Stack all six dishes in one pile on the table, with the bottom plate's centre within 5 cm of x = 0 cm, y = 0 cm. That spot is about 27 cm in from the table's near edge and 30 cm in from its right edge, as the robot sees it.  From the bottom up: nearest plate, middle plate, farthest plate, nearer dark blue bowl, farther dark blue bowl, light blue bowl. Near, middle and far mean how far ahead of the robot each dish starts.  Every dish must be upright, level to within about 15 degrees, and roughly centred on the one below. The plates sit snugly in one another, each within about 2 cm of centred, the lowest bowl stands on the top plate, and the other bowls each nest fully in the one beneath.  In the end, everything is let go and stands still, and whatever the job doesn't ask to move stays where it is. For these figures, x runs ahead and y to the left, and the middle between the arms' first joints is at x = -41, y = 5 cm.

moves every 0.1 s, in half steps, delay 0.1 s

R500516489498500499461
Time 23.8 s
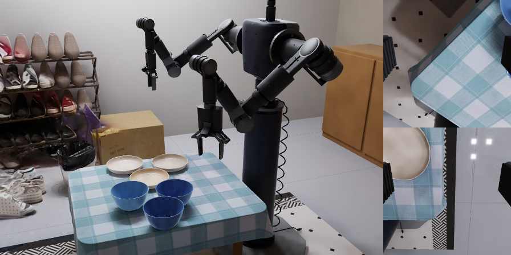C520 R448642779502600499466502594074e476622816 L517658593504600502412503547074e550633628

R497532480496502499461 L495496496
R498558463494502498470 L495496496
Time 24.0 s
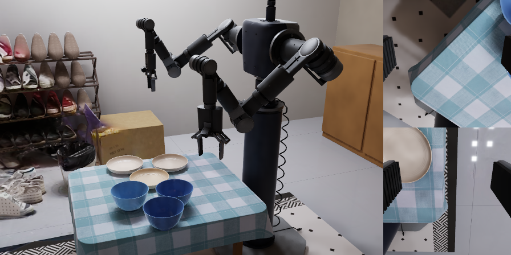C520 R447644778501600498467502594056e477623816 L517658593504600502412503547074e550634628

R499580449492504497490e528540506 L497496497
R500594441489506494505e534546506
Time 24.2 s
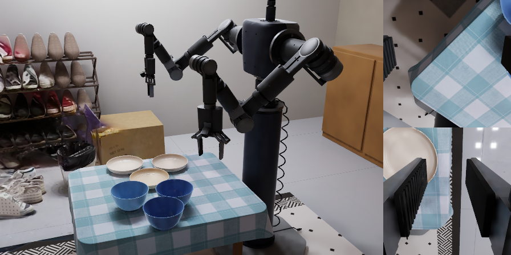C520 R446651772501600495468505595031e479627815 L517658593504600502412503547074e550634628

R498602440489504496500
R500604436487506495500
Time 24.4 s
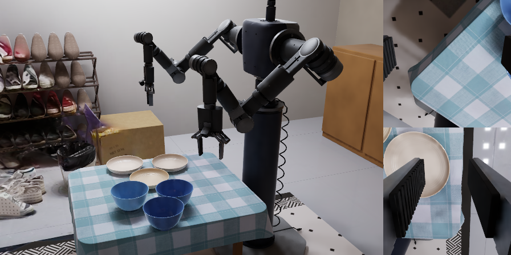C520 R445661766501600491470509595033e483632816 L517658593504600502412503547074e550633628

R502604435485506495500
R500604434483506494500
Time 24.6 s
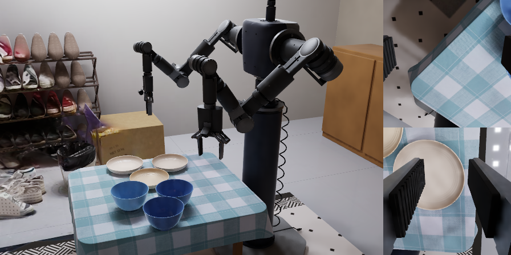C520 R444672758502599485472515595033e488638814 L517658593504600502412503547074e550633628

R500604436484508492500
R502604437486508493500
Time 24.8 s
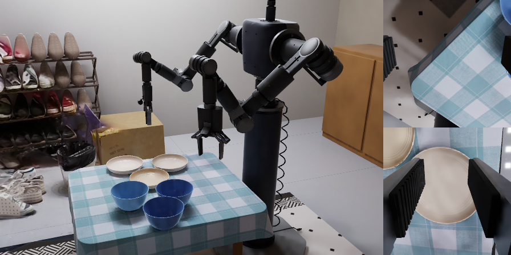C520 R444683751503598479475521595033e493642812 L517658593504600502412503547074e550633628

R502604437485508495500
R500604434487506495500
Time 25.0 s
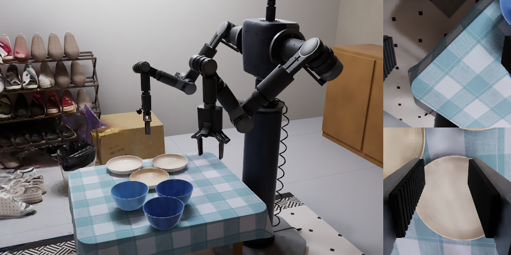C520 R443697742504596472479528594033e499647809 L517657593504600502412503547074e550633628

R502604437489504494500
R505598444489504494500
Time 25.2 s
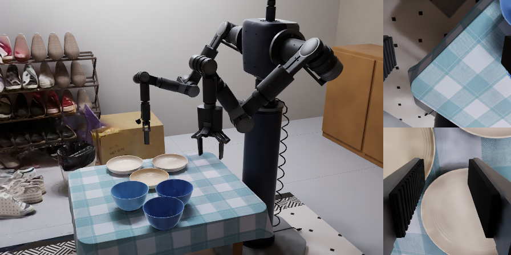C520 R442708735504595468481532593033e503649807 L517657593504600502412503547074e550633628

R504588453491506495500
R507564469495504496500
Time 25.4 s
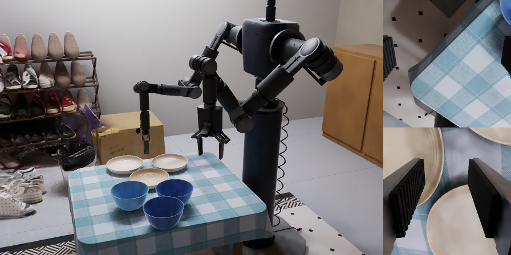C520 R443718729505593465483535592033e505650804 L517657593504600502412503547074e550633628

R507542481495502496500
R503522492
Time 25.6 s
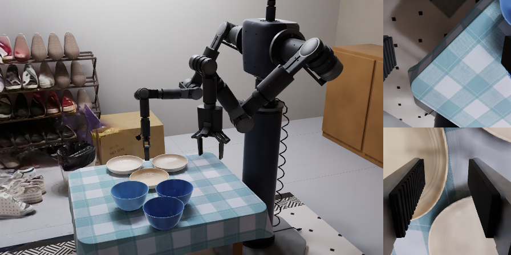C520 R443722727505593464483537592033e506651803 L517657593504600502412503547074e550633628

R499504502
R497498501
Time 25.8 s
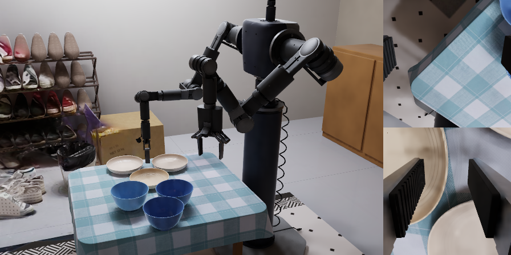C520 R444724727506593463484537591033e507651802 L517657593504600502412503547074e550633628

R497498503
R497498503
R497498503
R497498503
R497498503
R497498503
hold
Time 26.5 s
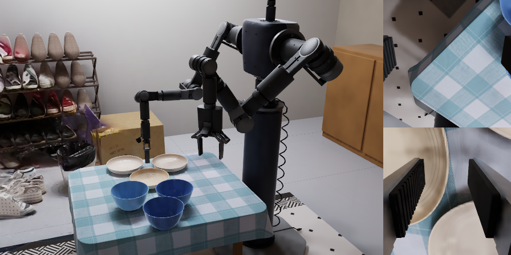C520 R444724726506593463484537591033e507651802 L517657593504600502412503547074e550633628

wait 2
R501518492
R502538484
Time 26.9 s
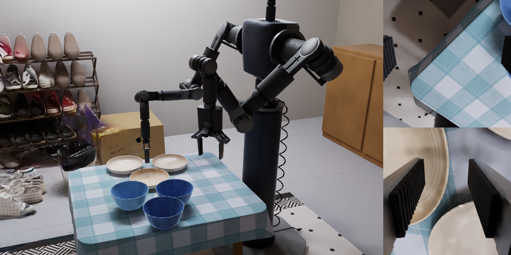C520 R443724726506593463484538591033e507651802 L517657593504600502412503547074e550633628

R504536484
R505528487
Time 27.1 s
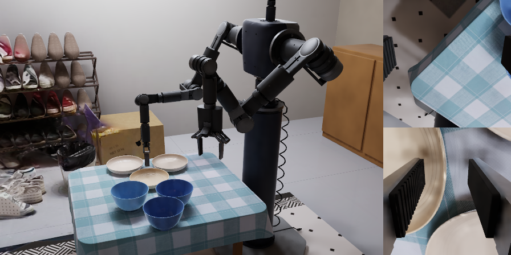C520 R444730725506593463485538591033e507651800 L517657593504600502412503547074e550633628

R503516492500500500466
R501506496500500500466
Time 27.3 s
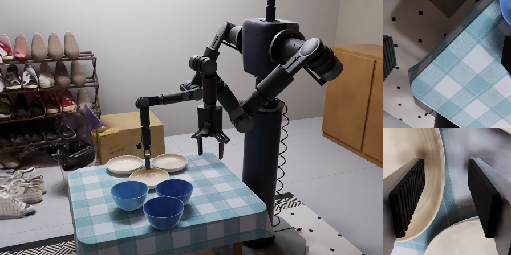C520 R444732724506593463485538591022e507651800 L517657593504600502412503547074e550633628

R500502500500500500478
hold
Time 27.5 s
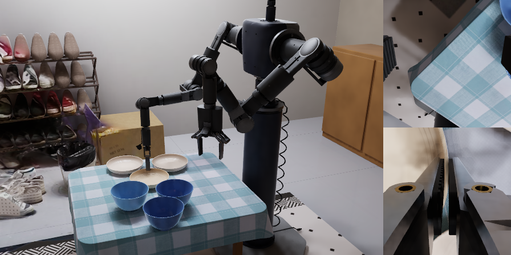C520 R444732724506593463485538591002e507651799 L517657593504600502412503547074e550633628

hold
hold
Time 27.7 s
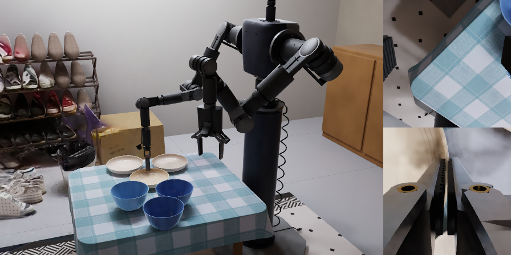C520 R444732724506593463485538591002e508651799 L517657593504600502412503547074e550633628

R500480500
R502460501500498500499
R508438524499494502499
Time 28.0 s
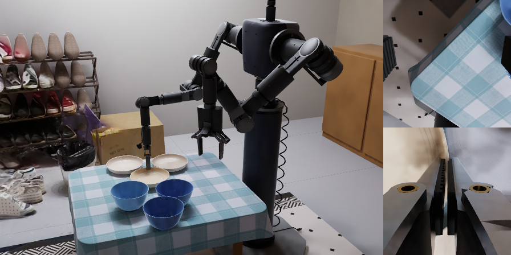C520 R445730724507593463484538591002e507651800 L517657593504600502412503547074e550633628

R517422548499490502499
R531446586502488501499
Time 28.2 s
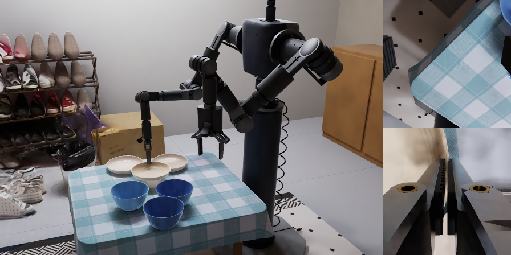C520 R446721726508592463481538590002e507651803 L517657593504600502412503547074e550633628

R542472609502488501499
R546496621502490501499
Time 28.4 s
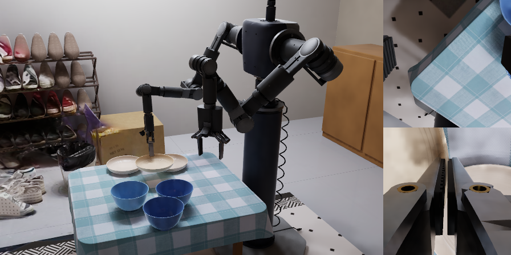C520 R450715735509592463476538589002e509653810 L517657593504600502412503547074e550633628

R547508623502492501499
R545516616502494501499
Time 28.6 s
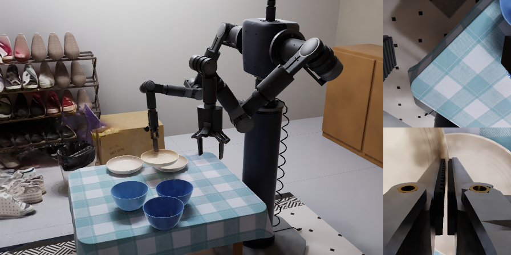C520 R455715747511592463473538588002e512656820 L517657593504600502412503547074e550633628

R542520609502494501499
R531526579
